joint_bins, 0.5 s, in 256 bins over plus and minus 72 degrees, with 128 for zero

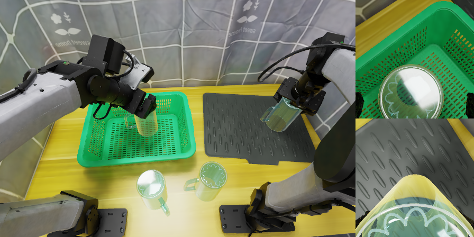R joints -24 87 69 -51 5 14, 306 -386 142, 28 -23 -93, -64 -77 0, 71. L joints -19 72 56 -38 10 13, 306 94 171, 49 -36 -79, -59 -81 0, 93. Camera -67 3 592, 59 -3 -81, -3 -100 2

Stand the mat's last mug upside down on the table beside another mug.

119 106 111 123 129 130 177 128 128 127 128 128 128 255
